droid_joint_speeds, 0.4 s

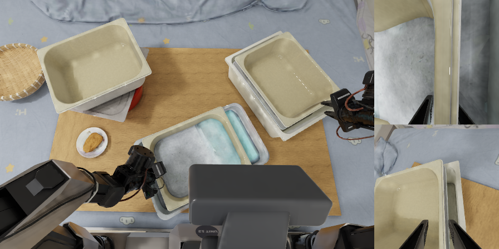R joints -12 92 -71 23 6 55, 394 -393 212, 46 -3 -89, -80 -45 -40, 28. L joints -36 95 -20 -24 -2 124, 208 145 81, 19 -38 -90, -37 83 -43, 18. Camera 178 52 763, 29 0 -96, -1 -100 0

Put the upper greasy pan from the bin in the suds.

[0.00, 0.00, 0.00, 0.00, 0.00, 0.00, 0.71, 0.00, -0.17, -0.04, 0.19, 0.00, 0.01, 0.71]
